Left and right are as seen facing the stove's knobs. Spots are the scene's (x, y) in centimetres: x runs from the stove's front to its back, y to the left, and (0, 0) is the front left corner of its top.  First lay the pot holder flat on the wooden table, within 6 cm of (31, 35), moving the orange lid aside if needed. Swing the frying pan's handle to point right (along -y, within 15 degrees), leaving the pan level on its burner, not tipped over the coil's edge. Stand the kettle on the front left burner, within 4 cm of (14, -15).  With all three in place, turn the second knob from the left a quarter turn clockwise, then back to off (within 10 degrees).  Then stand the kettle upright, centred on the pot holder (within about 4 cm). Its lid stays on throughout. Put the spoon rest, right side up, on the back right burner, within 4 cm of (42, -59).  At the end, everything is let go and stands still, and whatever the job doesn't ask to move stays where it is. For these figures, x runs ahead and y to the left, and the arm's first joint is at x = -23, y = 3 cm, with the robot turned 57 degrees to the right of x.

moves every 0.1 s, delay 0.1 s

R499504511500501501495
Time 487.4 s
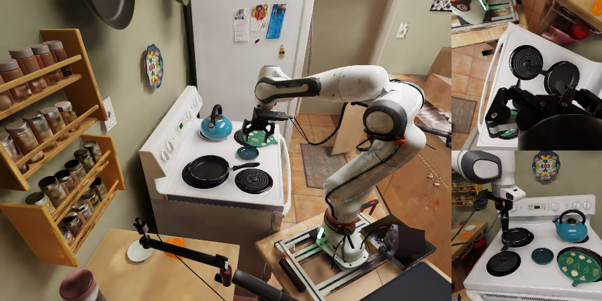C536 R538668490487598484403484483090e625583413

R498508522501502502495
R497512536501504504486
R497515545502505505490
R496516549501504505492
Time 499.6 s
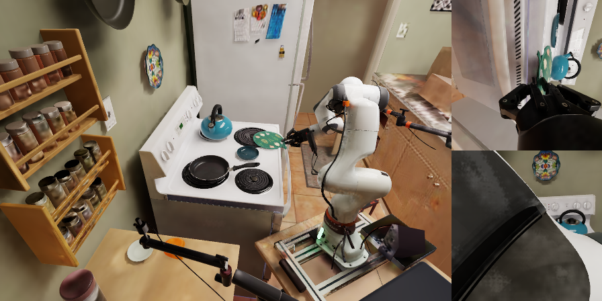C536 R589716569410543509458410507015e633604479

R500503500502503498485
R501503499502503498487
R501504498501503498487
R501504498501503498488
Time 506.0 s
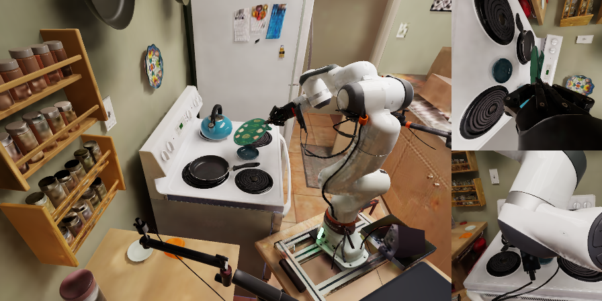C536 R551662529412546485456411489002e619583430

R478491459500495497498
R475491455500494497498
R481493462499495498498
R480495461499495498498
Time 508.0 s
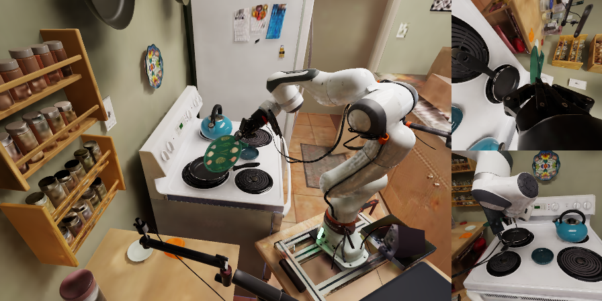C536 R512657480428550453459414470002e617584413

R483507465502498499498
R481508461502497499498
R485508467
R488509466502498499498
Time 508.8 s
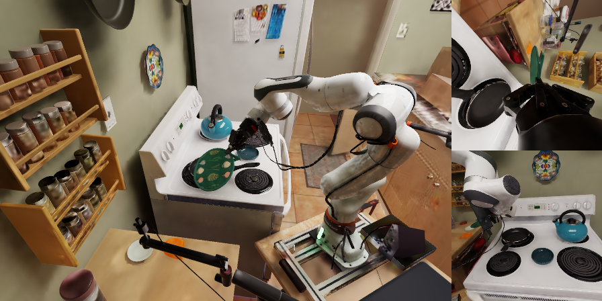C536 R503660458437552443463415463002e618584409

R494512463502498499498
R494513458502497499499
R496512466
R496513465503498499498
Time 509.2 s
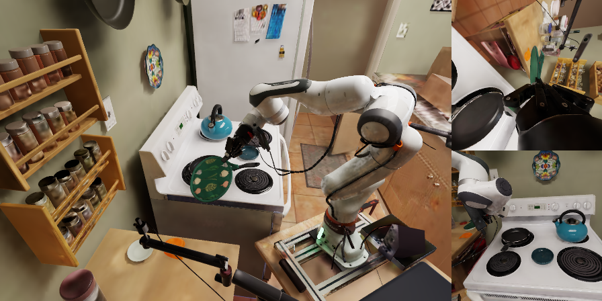C536 R500662446441553439465415461002e618585407

R498514464503498499498
R497515459503497499499
R498514467503498499499
R498514466503498499499
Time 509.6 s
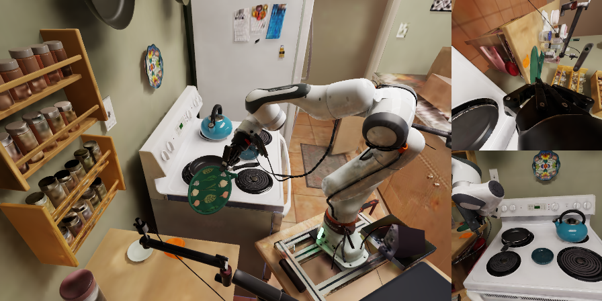C536 R498664435446553435467415458002e619585405

R498515465503498499498
R497516460503497500499
R498514468503498500499
R498515466503498500498
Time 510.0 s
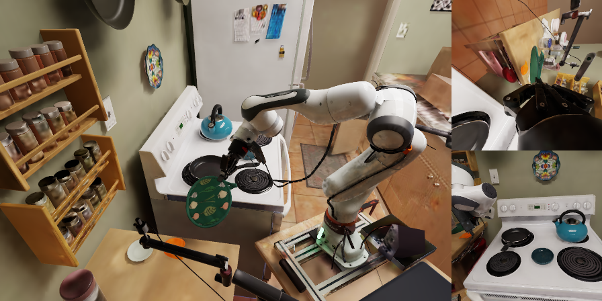C536 R497667423451554432469416455002e620585404

R498515465503497500498
R497517460503496500498
R498515468503498500498
R497516468502498500498
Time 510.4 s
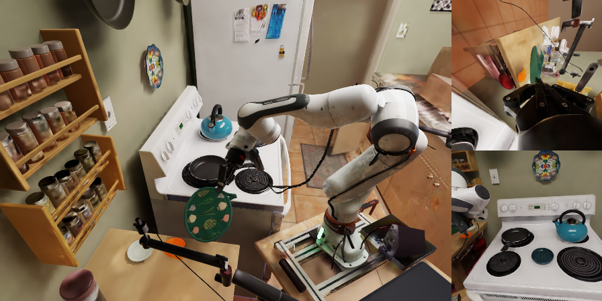C536 R496670409457556429472417452002e620586402

R496516466502497500498
R495518461502496500498
R495515469502497500498
R493514467501496500498
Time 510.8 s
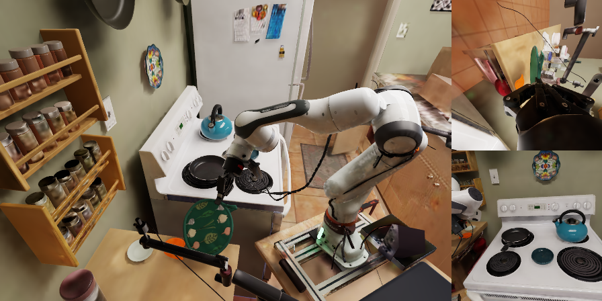C536 R496674398462557427474418449002e620586402

R491513466501496500498
R489513460501495500498
R490511467501497501499
R489511466500496501498
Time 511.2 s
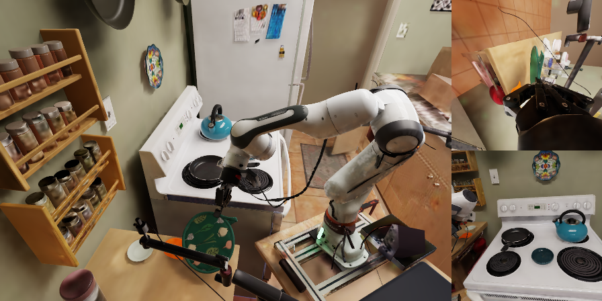C536 R495677386468558425477419446002e618585403

R489512464500496500498
R489513459500495500499
R490511467500496500499
R491520472500497500499
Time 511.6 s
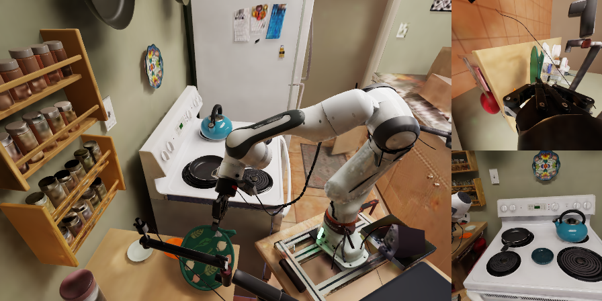C536 R493679374473558423481419445002e615585407

R492530477501498500499
R494527486
R497533496
R498538507
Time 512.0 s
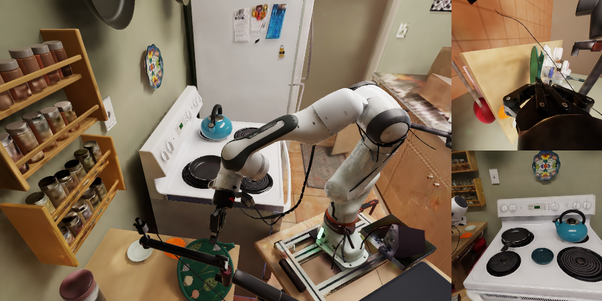C536 R493686368475559423481419445002e609585414

R498533510
R502539514
R505544516
R506542516503500500498
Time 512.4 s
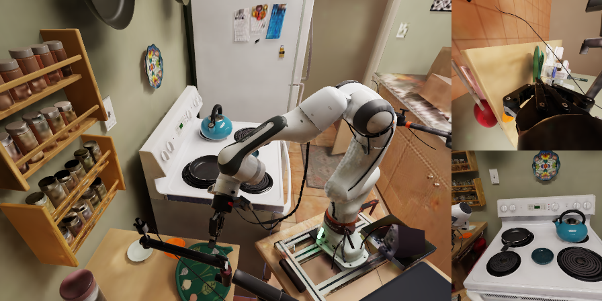C536 R491693371474556421482417447003e603586423

R508542514504499500497
R509539513504499500497
R510537512505500499496
R510532511505500499496
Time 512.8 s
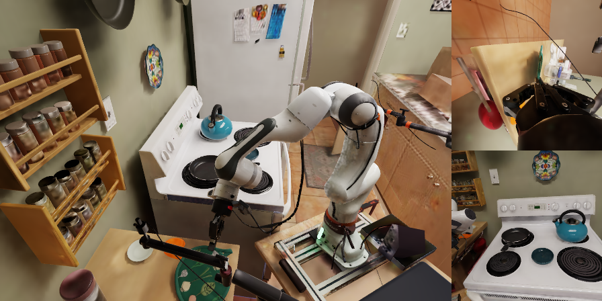C536 R491701373475555421482417448005e597588431

R510529510505500499496
R510527509505500500496
R510526509505500500495
R510525508505500500495
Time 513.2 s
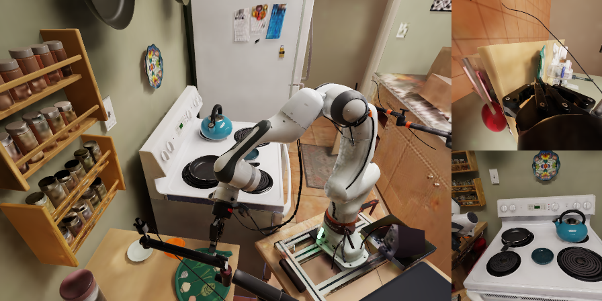C536 R491705374475555420482416448005e593590436

R510525508506500500495
R510524508506500499495
R510521507506500499495
R510518507506500499495
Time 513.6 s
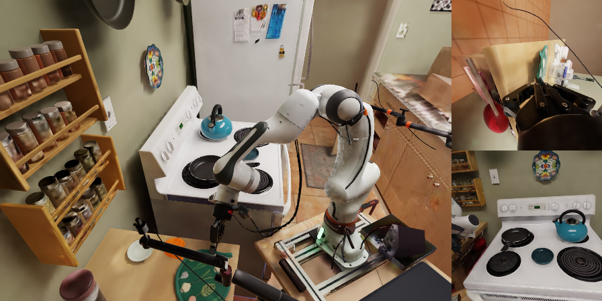C536 R491708375475554420482416449006e592591439

R509516506506500500518
R509515506506500500518
R509514506506500500518
R508511505505499500508
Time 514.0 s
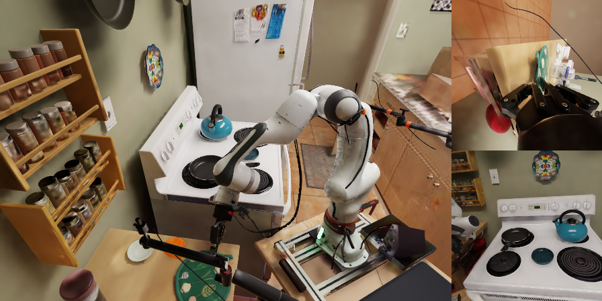C536 R492710375475556421481417447020e591591440

R506507504504499500500
R503503503
R502500502
R501500502
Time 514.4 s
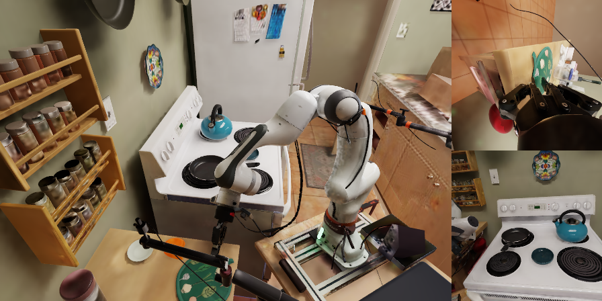C536 R493712376475558422482419445024e591591439

R501500502
R501500501
hold
hold
hold
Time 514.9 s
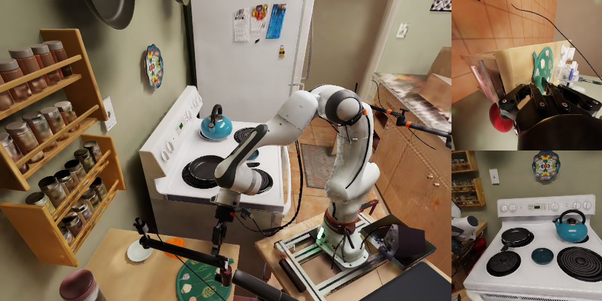C536 R494712376475559423482419444024e591591439

hold
hold
hold
R503495509502499498500
R507491518505498496500
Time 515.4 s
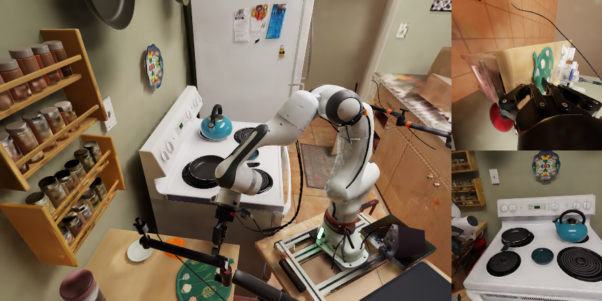C536 R494712377475560423482420443024e593590437

R511480529509497493500
R515470537510497491500
R518457545512496490506
R520449550514496490506
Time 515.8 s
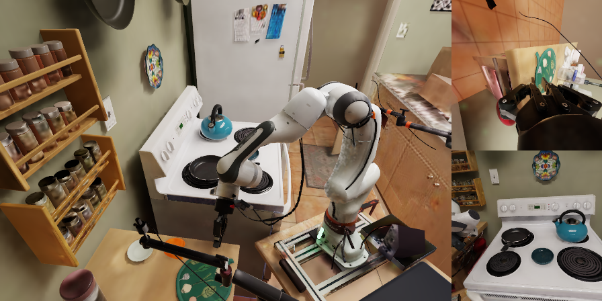C536 R496707386483568429480427435025e599587430

R521447555515496490508
R521449558516496490500
R519461556514496490507
R517472552511497490500
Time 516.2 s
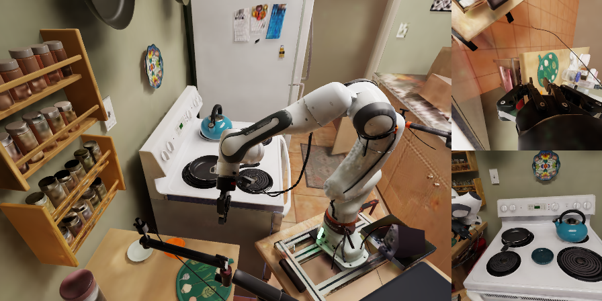C536 R501694401491579439478439424034e608584417

R514481548508497491500
R509488532504498493500
R506493532503498493500
R506495536504497493500
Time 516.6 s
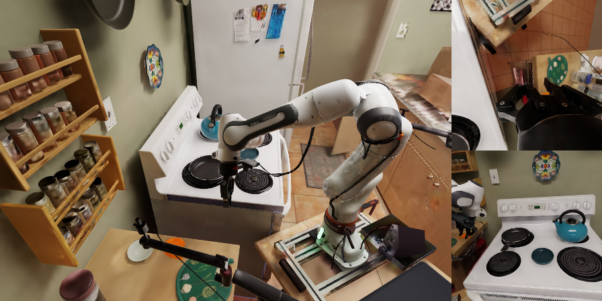C536 R506689416498587450476451416038e611584414

R507496542505496492500
R503496531501497494500
R502497532501498494507
R503498536501497493507
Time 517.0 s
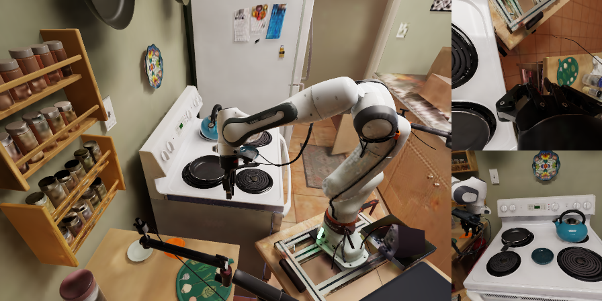C536 R508689428504591458476461411039e610584416

R504499543503497492505
R501498532500498494500
R501498533500498494500
R502499536501497493500
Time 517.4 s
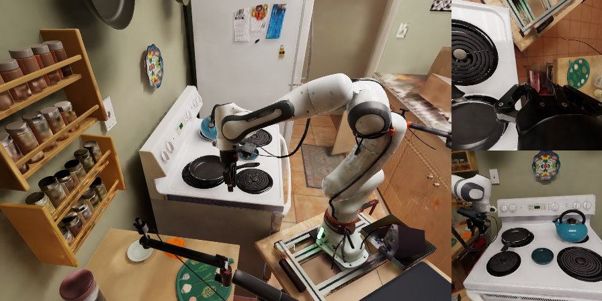C536 R510689439510593465476468408044e608584420

R504499543503497493500
R501499532501498494500
R501500533501498494508
R502500537502497493508
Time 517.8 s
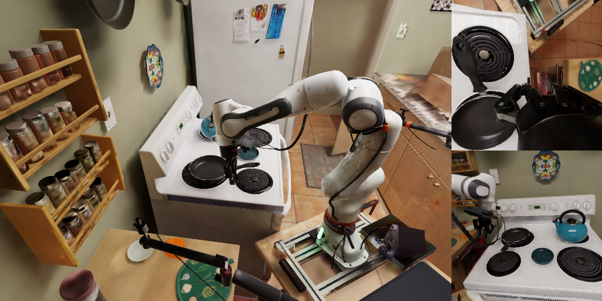C536 R512689451515595473477477405046e606585425

R504500543503497493506
R501500533500498494500
R502501535500498494500
R503502538501498494500
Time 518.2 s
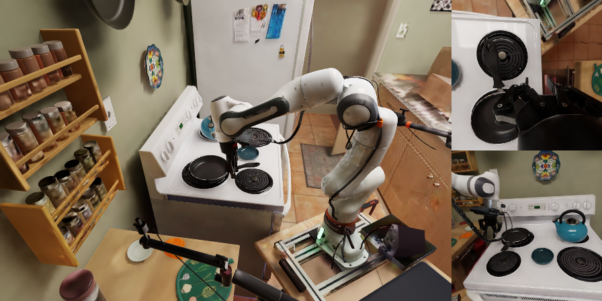C536 R514689462521596481479485403052e605585430

R504502544503498493500
R502502533501499494500
R501503531500499495507
R501503529500499495507
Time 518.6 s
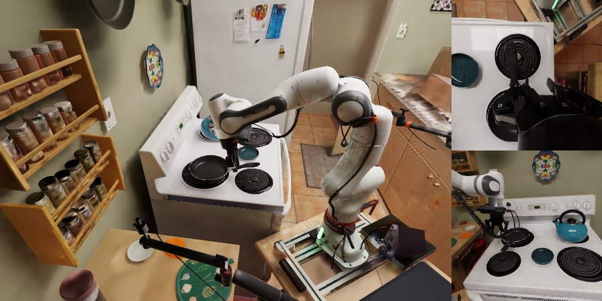C536 R516689473526596488480494402053e603586435

R502503530500499495505
R502503527499499495500
R501504523499499496500
R500504516498500496500
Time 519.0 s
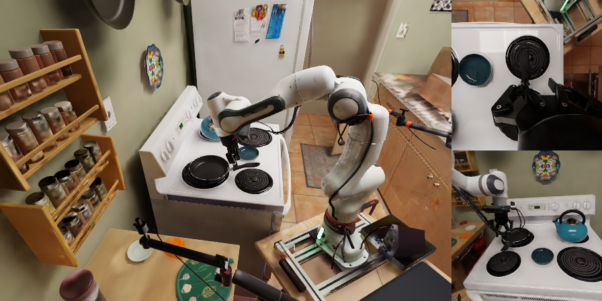C536 R517689480529595493482498402059e602587439

R500505513497500497500
R500504511497500497500
R500504512497500497500
R500504512498500497500
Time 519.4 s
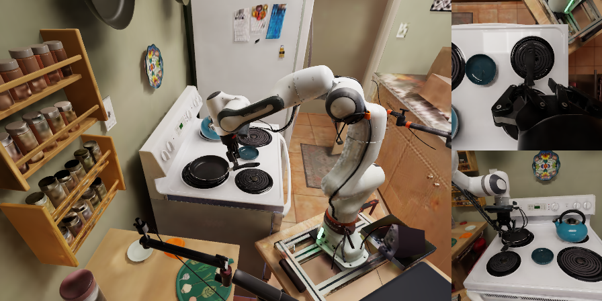C536 R518689484531595496483501402059e601588441

R500505512498500497500
R500505511497500497500
R499505508496500497500
R499505505496500498500
